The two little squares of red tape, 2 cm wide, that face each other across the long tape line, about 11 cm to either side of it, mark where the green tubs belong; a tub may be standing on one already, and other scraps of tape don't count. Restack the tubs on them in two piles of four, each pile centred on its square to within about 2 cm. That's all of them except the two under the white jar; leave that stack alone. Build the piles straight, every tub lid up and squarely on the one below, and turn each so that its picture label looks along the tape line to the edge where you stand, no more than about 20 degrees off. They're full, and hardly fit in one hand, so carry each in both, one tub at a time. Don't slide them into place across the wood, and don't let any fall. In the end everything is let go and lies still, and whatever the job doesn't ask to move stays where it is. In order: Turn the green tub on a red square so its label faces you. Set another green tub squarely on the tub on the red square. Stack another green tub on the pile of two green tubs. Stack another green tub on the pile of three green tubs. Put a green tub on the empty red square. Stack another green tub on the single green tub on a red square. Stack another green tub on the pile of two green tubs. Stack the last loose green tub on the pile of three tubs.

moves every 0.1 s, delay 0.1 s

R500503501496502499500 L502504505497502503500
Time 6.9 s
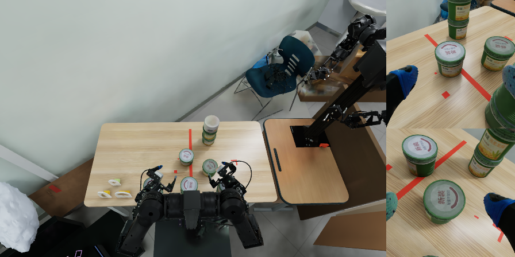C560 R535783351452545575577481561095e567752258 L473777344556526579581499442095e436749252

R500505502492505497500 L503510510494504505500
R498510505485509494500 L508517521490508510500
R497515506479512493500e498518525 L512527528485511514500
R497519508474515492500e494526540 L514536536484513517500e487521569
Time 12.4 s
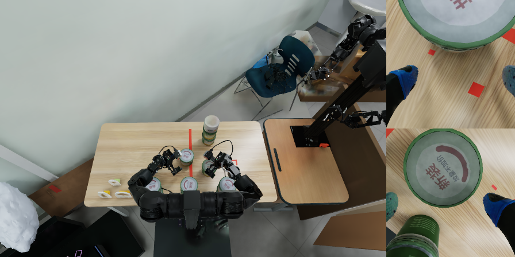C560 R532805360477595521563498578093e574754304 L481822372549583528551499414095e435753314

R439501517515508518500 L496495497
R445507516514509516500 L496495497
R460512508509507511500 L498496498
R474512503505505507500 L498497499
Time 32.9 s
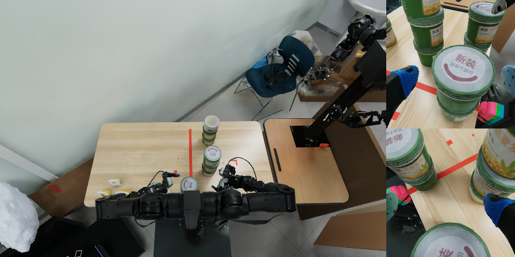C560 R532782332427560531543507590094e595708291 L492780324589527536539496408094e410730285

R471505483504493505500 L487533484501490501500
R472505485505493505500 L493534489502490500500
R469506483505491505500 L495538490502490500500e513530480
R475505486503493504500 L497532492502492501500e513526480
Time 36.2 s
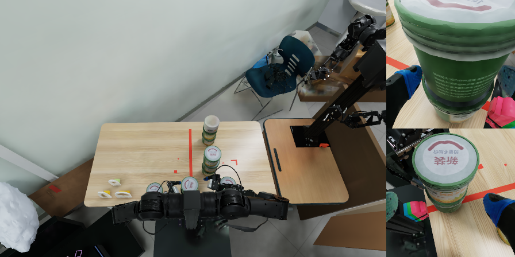C560 R514785321416550521525501597094e594725286 L498804324589526536538499407086e422751285

L497500504500532500490e507504527
L498500507501529500490
L499500508501527500490
L499501507501519501490
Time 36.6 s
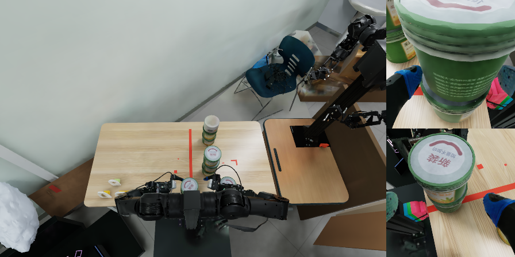C560 R514785321416550521525501597094e594725286 L498804324597525499499499400086e423751294

L499502506501512501490
L499501504501506500490
L498501503
L498501502500500501514
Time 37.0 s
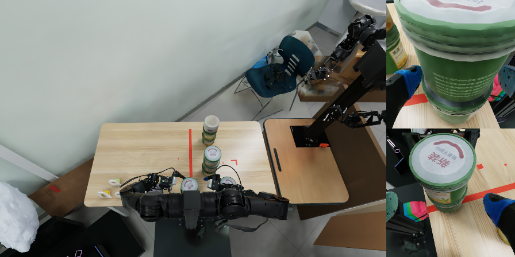C560 R514785321416550521525501597094e594725286 L498804325595525483482500402086e427752302

L498501501500499501510
L499501501500499500508
hold
L494497502
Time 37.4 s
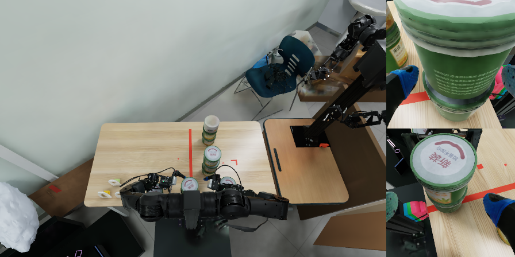C560 R514785321416550521525501597094e594725286 L497805326595526483483500402094e426752302

L488496503
L480496501502494506500
L477495499504488511500
L480491492502482517500
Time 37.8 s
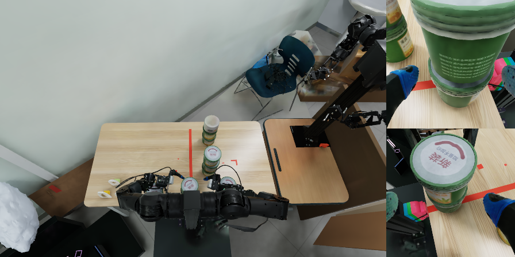C560 R514785321416550521525501597094e594725286 L491804327594533490490501401094e422748299

L485490487499477522500
R501500500 L493488481496477523500
L499487479494477523500
R501499501 L506486481493478520500
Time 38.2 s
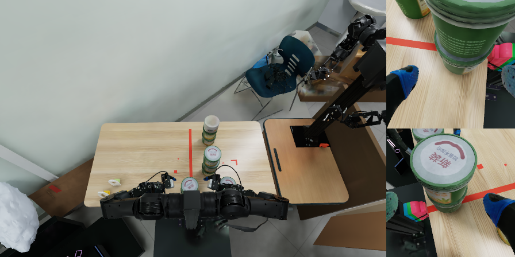C560 R514785321416550521525501597094e594725286 L484802324575563519524501403094e413736287

L509487482492479518500
L511490486493485512500
L512492489494490506500
L507496494496495503500
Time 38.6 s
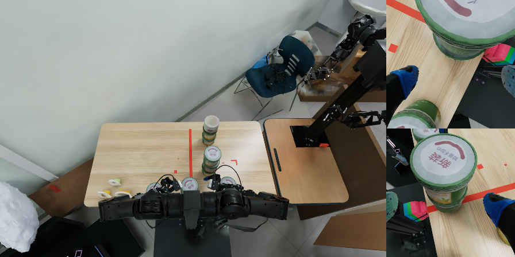C560 R514785321416550521525501597094e594725286 L486798320551581530549501413094e412735285

L504498496
L502499498
L502499498
L502500498
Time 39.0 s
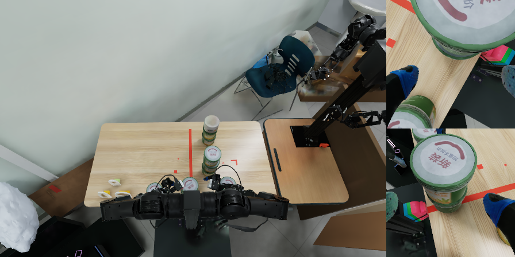C560 R514785321416550521525500597094e594725286 L486798319548582529551500414094e413737285

L501500498
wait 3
R495503502 L506504501
R489506503 L512508503
R480510506 L520514507
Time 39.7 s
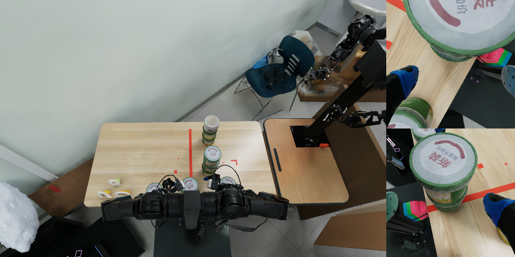C560 R512786322416550521525501597094e593728286 L490799318550582528551498414094e415741286

R476514507 L524518511
R479512505 L519516510
R485509504 L512512508
R493506502500500501472 L504507506501501500468
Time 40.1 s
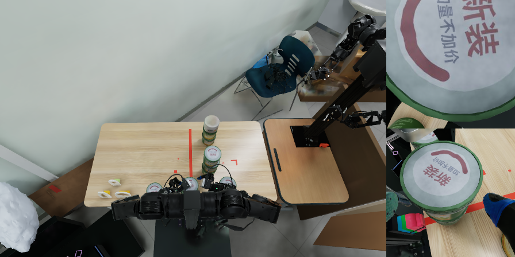C560 R505790324416549522525500597094e590738284 L497805322550582528551499414094e420749288

R497503500500500501472 L502503503501501500468
R499503499500500500478 L501501500500501500479
R499502499500500499478 L501501499500501500479
R499502499500500499478 L501500499500501500479
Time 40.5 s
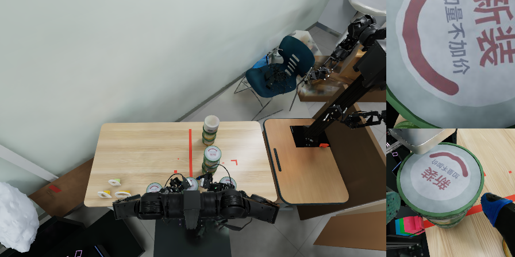C560 R504790324415549522525500597088e589740284 L497806323549582529551499414084e421750288

R499502499
R499502499
R499494498 L501493499
R499487499 L501485499
R499481500 L500480500
R500477502 L501476503
R500484502 L502483504
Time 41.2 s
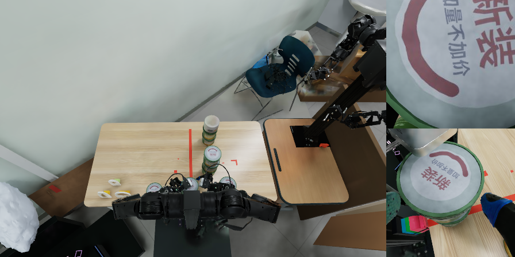C560 R504786323416551521525502597088e590738285 L497801321548583527550499414084e421750289

R500492502 L501491504e500500496
R499496502 L501495503e500501496
R500497502 L501496503
R500497502 L501496503
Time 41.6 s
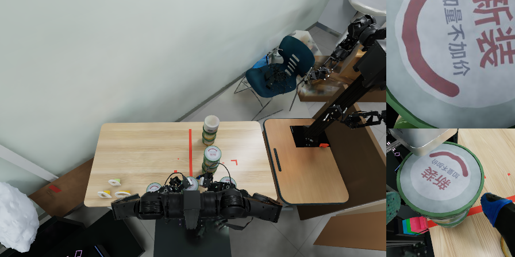C560 R504784323416550521525501597088e591736285 L497800322549583527550499413084e420749288

R500497502 L501496503
R500497502 L501497502
L501498502
L500498502
